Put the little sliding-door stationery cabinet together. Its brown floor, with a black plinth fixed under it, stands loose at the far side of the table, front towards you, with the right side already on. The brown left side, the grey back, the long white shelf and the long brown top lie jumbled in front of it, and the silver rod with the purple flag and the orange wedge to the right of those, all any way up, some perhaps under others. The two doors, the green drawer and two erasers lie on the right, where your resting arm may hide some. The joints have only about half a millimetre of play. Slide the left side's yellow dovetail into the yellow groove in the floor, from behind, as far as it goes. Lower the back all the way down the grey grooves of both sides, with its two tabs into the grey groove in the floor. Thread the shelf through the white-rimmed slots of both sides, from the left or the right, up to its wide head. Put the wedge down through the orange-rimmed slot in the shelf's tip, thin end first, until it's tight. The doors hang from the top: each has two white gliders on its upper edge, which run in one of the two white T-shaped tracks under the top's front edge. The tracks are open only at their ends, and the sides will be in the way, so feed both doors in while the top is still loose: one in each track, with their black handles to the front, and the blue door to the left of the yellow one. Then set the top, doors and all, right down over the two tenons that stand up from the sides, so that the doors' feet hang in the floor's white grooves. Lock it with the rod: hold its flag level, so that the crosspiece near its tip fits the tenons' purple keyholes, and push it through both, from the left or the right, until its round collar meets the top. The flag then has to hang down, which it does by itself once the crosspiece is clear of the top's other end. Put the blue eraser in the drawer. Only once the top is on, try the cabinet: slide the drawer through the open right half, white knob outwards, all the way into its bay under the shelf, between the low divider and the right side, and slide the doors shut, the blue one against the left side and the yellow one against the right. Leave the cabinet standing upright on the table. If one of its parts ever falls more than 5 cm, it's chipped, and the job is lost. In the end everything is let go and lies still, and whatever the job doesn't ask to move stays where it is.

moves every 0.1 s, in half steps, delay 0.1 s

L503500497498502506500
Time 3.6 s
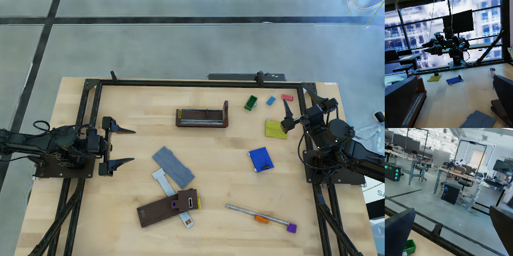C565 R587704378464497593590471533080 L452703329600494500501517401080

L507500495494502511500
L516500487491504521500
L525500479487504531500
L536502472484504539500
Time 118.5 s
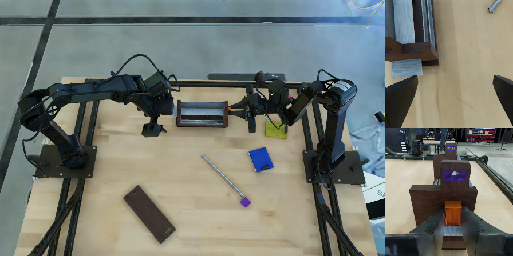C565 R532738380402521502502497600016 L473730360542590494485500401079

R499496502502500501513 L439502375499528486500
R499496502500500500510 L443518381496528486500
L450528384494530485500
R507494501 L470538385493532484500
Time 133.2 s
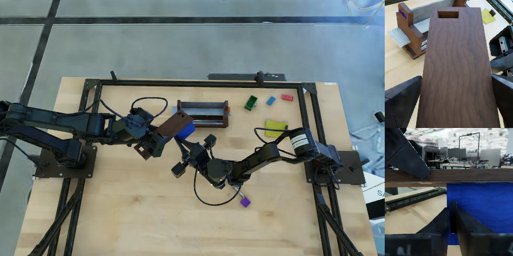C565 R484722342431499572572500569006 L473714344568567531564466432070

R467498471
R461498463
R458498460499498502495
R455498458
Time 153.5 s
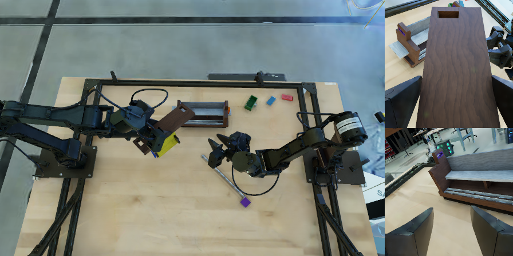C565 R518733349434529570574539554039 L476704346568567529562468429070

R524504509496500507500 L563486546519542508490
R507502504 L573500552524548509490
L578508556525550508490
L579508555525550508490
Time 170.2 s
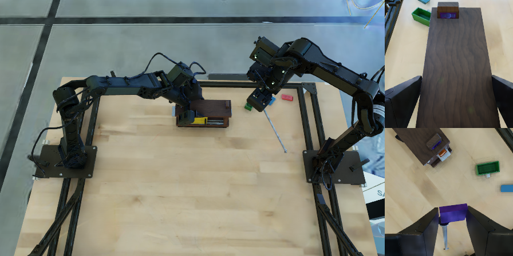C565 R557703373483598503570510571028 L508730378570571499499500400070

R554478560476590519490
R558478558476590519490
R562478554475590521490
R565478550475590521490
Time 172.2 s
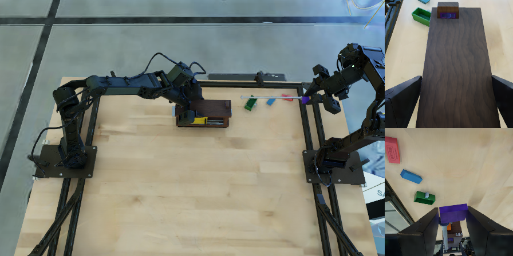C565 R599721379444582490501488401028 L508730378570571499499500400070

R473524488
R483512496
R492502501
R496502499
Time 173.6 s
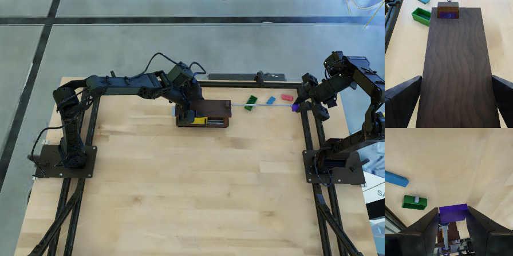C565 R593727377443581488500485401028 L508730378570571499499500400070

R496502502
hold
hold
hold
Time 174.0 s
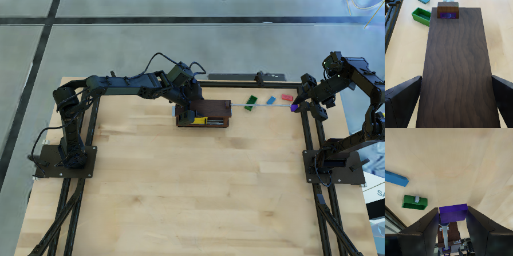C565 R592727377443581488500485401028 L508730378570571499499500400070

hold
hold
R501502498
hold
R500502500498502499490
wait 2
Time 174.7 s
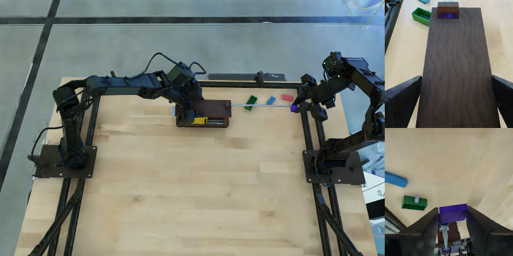C565 R592728377443581488499485401028 L508730378570571499499500400070

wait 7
R501500498
R500500497502500501490
hold
hold
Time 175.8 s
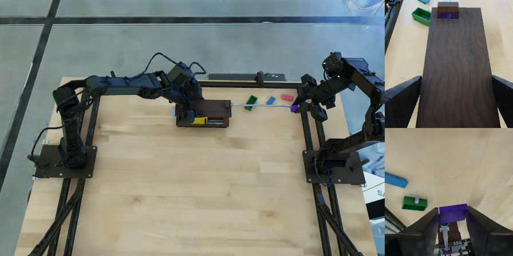C565 R592728376443581488499485401028 L508730378570571499499500400070

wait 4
R497500500
R494500501
R487500500
R483500502
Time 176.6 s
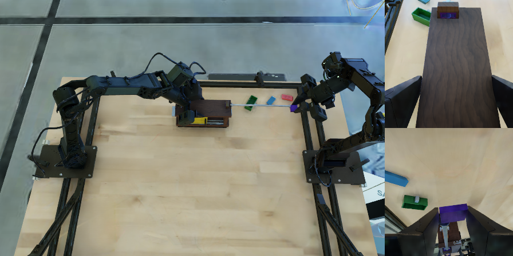C565 R592728376443581489499486401028 L508730378570571499499500400070

R480500502
R480500502
R484500500
R490500500
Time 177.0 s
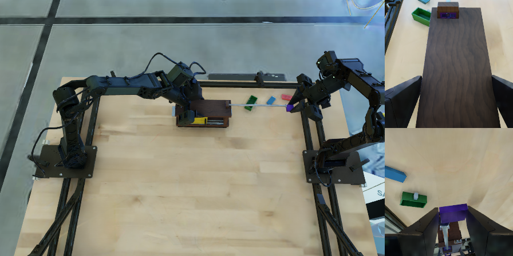C565 R588728377443581489499486401028 L508730378570571499499500400070

R496500499
hold
hold
hold
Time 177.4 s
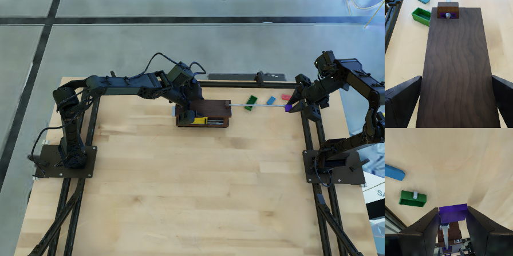C565 R587728377443581489499485401028 L508730378570571499499500400070

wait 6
R493500502
R486500501499500502490
R469500500
R456500500
R443500500
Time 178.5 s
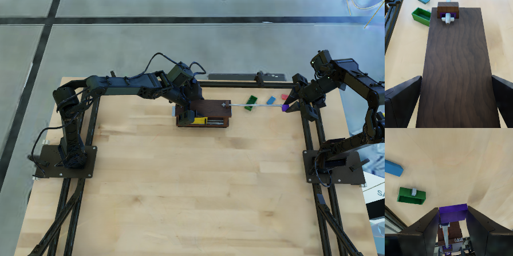C565 R584728377443581488499485401028 L508730378570571499499500400070

R440500500
R435500501
R436500502
R436498502
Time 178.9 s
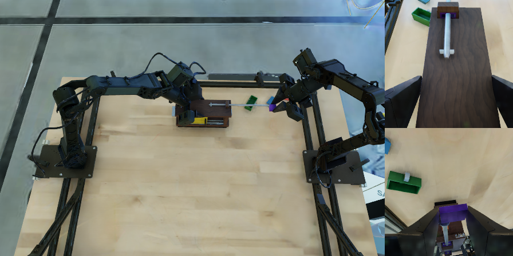C565 R570728377443581488499485401028 L508730378570571499499500400070

R436500502
R435498501499500502490
R435498501
R442498501
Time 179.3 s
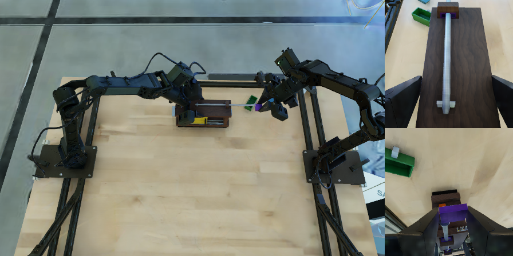C565 R559728377443581488499485401028 L508730378570571499499500400070

R446498500
R462500500
R474500500
R490500500
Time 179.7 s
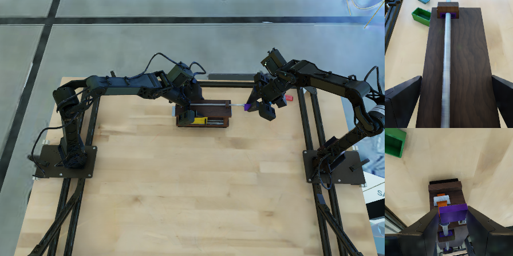C565 R548727377443581488498485401028 L508730378570571499499500400070

hold
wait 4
R497500500
R494500501
R486500501502502501490
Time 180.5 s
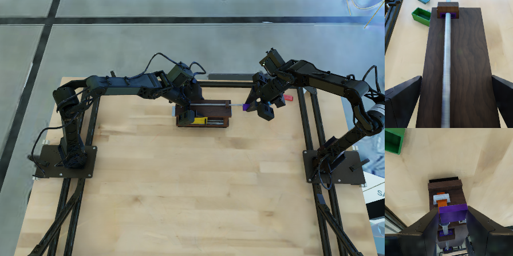C565 R547728377443581488499485401028 L508730378570571499499500400070

R480500502
R479500501
R479500501
R484500500
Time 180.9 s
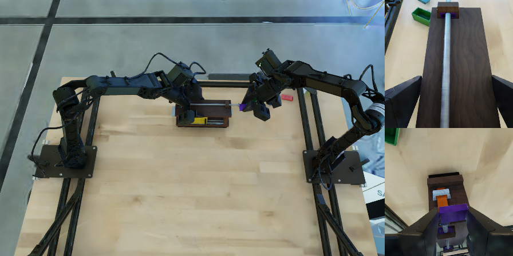C565 R543728378443581489498486401028 L508730378570571499499500400070

R489500501
R494500501
hold
hold
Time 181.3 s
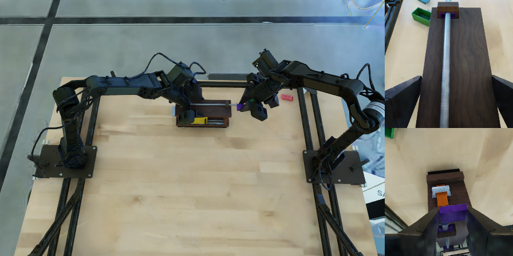C565 R541728378443581489498486401028 L508730378570571499499500400070

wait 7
R497500500
R496498502
R487498500
R483500502
R480498502500502503490
R479500503
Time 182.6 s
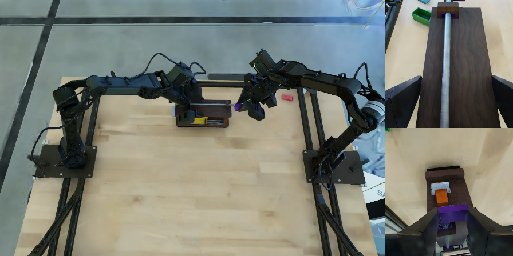C565 R539728378443581489498486401028 L508730378570571499499500400070

R483498502
R489498501
R496500502
hold
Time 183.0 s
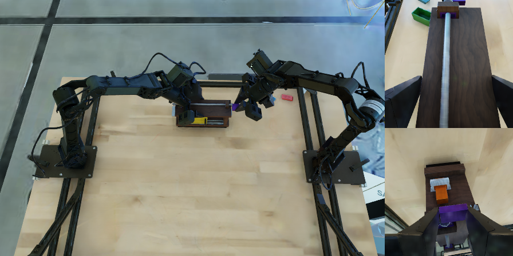C565 R537728378443581490497486401028 L508730378570571499499500400070

R496500502
R496500502
R496498502
hold
hold
R496500502
R496500502
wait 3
R497500500500500500514 L501500498500500500514
R497500500500500500513 L501500498500500500511
R496500502502500501509 L500500500500500500509
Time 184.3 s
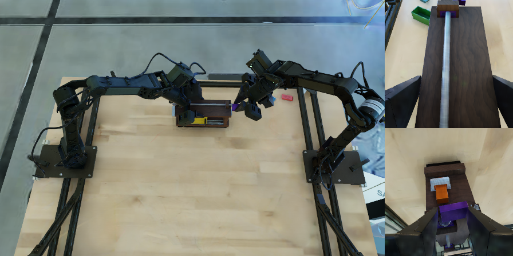C565 R536727378442581490497486401034 L508731378570572499499500400074

L500494503
L502494501
L502496501
hold
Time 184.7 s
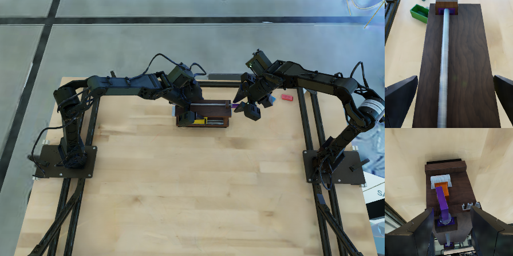C565 R536727378442581490498486401039 L508731378570572499499500400079

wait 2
R504492501 L496494502
R510488503 L490490502
R525484510507496495500 L472478503502500501500
R539488516513492490500 L457468506502500504500
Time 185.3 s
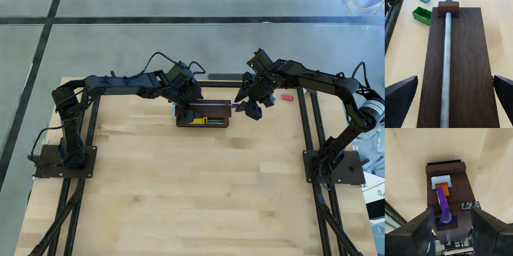C565 R538726378443581490497486401039 L506729378570572500499500400079

R557510531532476477500 L429456511504498511500
R570534544544464466500 L408452515504498517500
R582552552549450453500 L386462513505498522500
R589560552549442444500 L373478510504498527500
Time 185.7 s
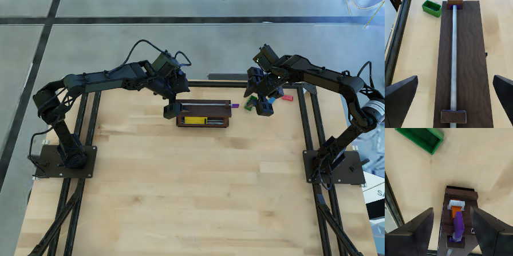C565 R549729385459591500516507402039 L491720381564577502500503400079

R593552548541434441500 L365498500503498528500
R595548545534434437500 L363512494501498527500
R590534538524438439500 L365522482498500527500
R584526530517440441500 L367522473497502529500
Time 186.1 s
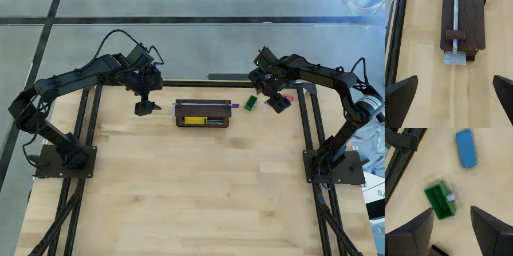C565 R568740394494599514563514424039 L464718380549587504500504400079

R562514520509456458500 L380522466495502525500
R540510512503472471500 L394520465495502522500
R516502506500488487500 L428516472496502515500
R504500501501496496500 L454510480497502510500
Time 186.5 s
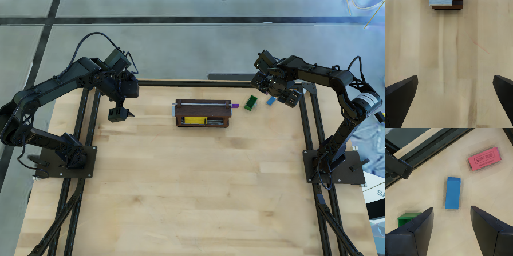C565 R579742397514597520583500444039 L444721375536593501499501400079

L479504491
L493502496
hold
hold
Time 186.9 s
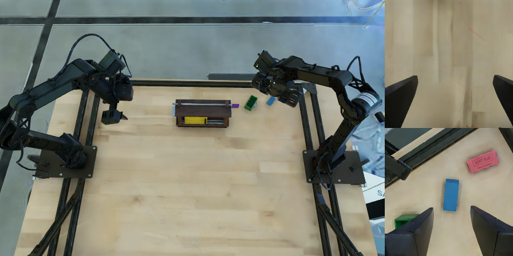C565 R579743398515597521584498446039 L438722372532595499498500400079

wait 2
R502510504499504502500
R502520507499506502500
R504540511498510499500
R505552512498514499500
R507552511500510500500
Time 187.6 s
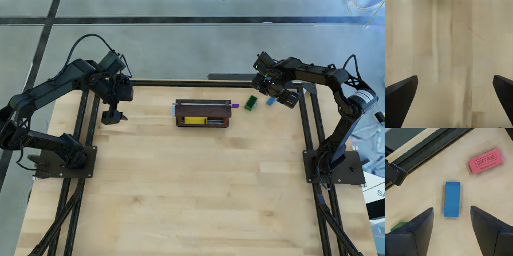C565 R580748399516597519581498441039 L438722372532595499497500400079

R508542512500506500500
R505528507
R503516503
R503506500
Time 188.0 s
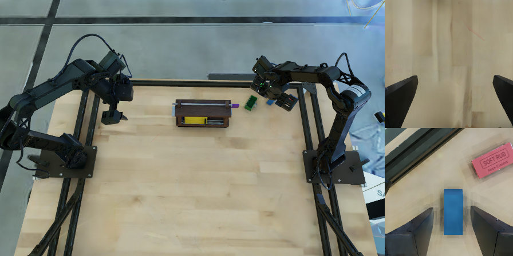C565 R581755401517597518578498438039 L438722372532595499497500400079

hold
R500502500500500500469
R500502500500500500469
R500500500500500500481
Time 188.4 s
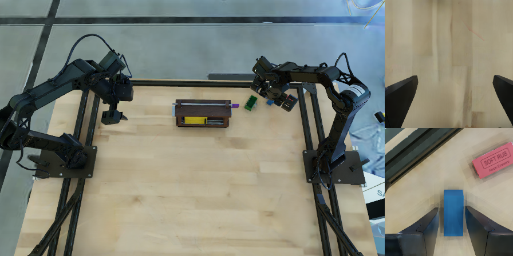C565 R581755401517597518578498438024 L438722372532595499497500400079

R500500500500500500489
R500500500500500500489
R500500500500500500489
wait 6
R500494500
R500486500
R484470500500498500490
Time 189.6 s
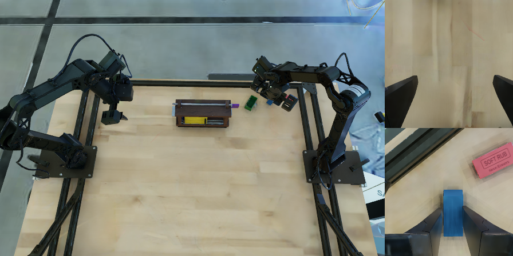C565 R581755401517597518578498438020 L438722372532595499497500400079

R467456499500494500490
R434452489500488500490
R407456484502484501490
R410476480500484503490
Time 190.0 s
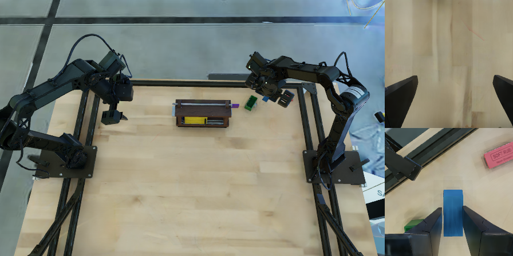C565 R572747400516597519582498443020 L438722372532595499497500400079

R426494480499486502490
R459508487500494500490
R482512493
R498508499
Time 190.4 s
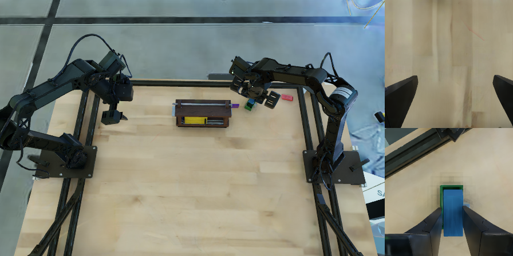C565 R559745397514597521586499450020 L438722372532595499497500400079

hold
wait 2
R500504500
R500508500
R500516500500498497490
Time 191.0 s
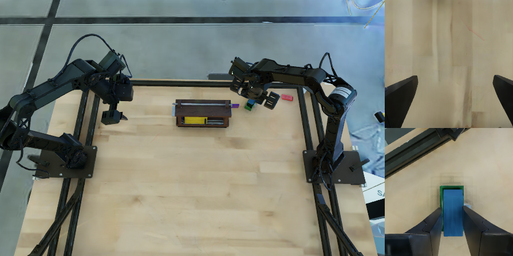C565 R559747397514597521586499449020 L438722372532595499497500400079

R499518502
R500516500
R500512500
R501506498
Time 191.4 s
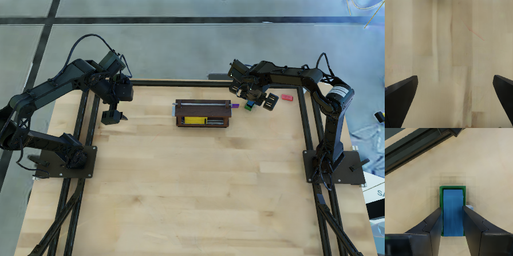C565 R559750397515597521586498449020 L438722372532595499497500400079

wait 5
R498502499
R499502502
R499502502502500501490
R499504502
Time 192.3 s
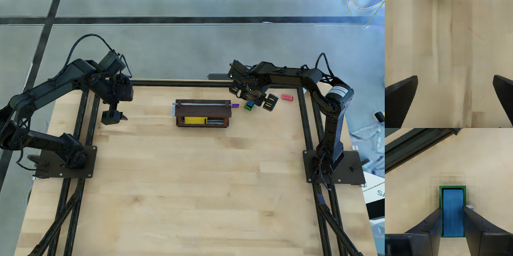C565 R559750397515597521586498449020 L438722372532595499497500400079

hold
hold
hold
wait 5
R501502498500500500514
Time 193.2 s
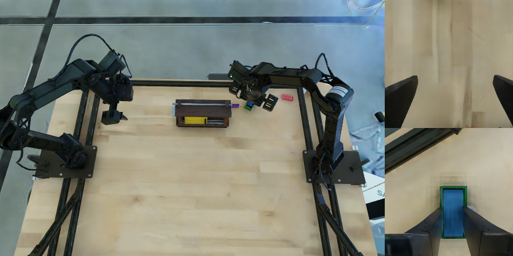C565 R559751397514597522586499449020 L438722372532595499497500400079

R500500500500500500510
R500500500500500500506
hold
hold
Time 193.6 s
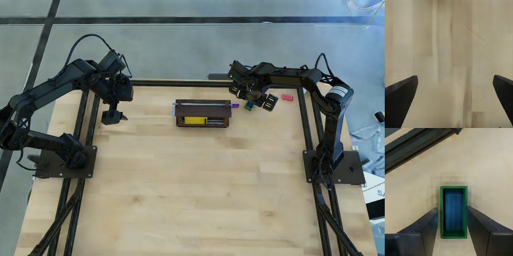C565 R559751397514597522586499449029 L438722372532595499497500400079

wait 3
R500492497
R498484496
R501478496496486507500
R505476497496472515500
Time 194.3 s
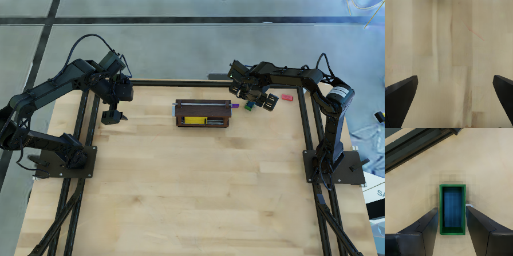C565 R559749396514597522586498450029 L438722372532595499497500400079

R514482501500448526495
R520490504505432532495
R523496506517420532500
R523496503530418533500
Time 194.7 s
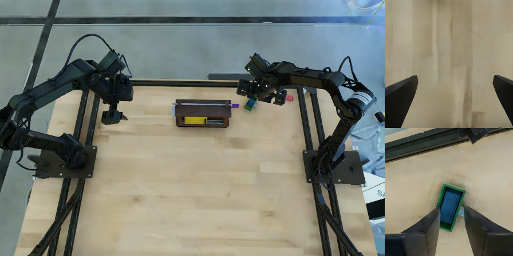C565 R562746397487597522598516486025 L438722372532595499497500400079

R525504498542418527500
R527508496551420523500
R527512486560426518500
R529510480567432516500
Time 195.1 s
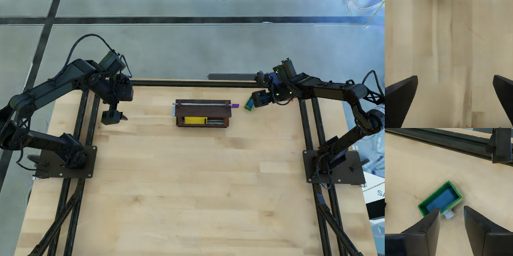C565 R567747396454583531584530545024 L438722372532595499497500400079

R527504470568442509500
R528498466566450505500
R518496471548466501500
R511494480533478501500
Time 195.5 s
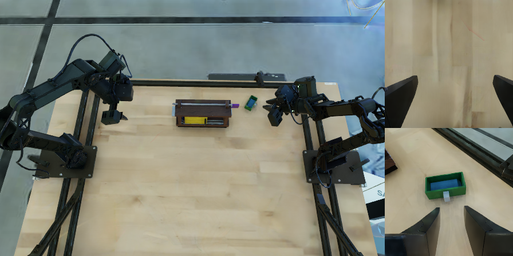C565 R573747391434563541557506582024 L438722372532595499497500400079

R505496491516490500500
R503500497
hold
hold
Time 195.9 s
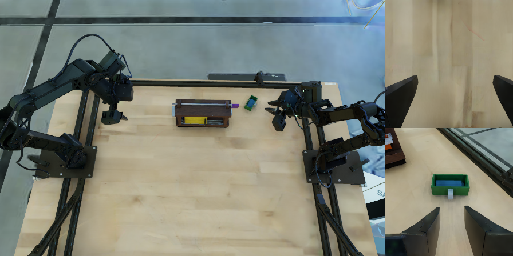C565 R574747389430558543551497586024 L438722372532595499497500400079

hold
R493506505
R485512509497502500500
R469520516
R459530521
R461530522
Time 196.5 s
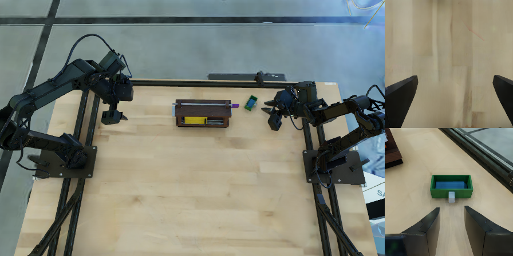C565 R570750391431559542551499586024 L438722372532595499497500400079

R469526519
R480516512
R488508505
R496504502
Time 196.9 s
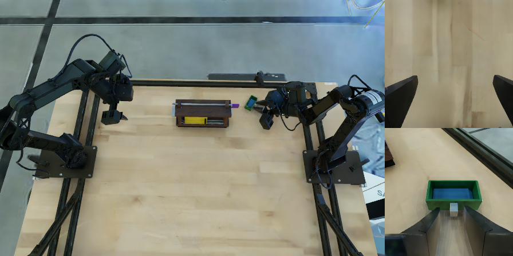C565 R564754394431558543551498586024 L438722372532595499497500400079

hold
R500500500499500502475
R498500499499500502475
R500500500500500500488
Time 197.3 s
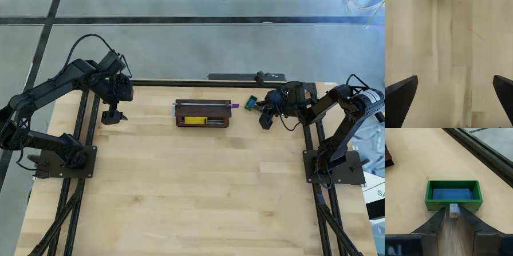C565 R564755394431558542551499586010 L438722372532595499497500400079

R500500500500500500493
R499500502502500501493
R500500500500500500493
hold
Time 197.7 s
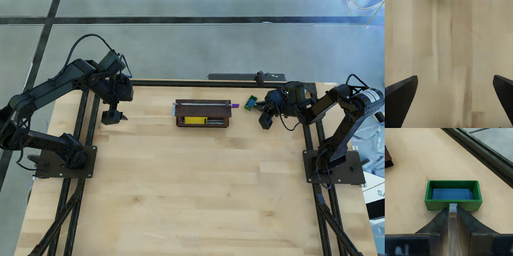C565 R564755394431558543552499586007 L438722372532595499497500400079

hold
hold
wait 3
R499494502
R499486502
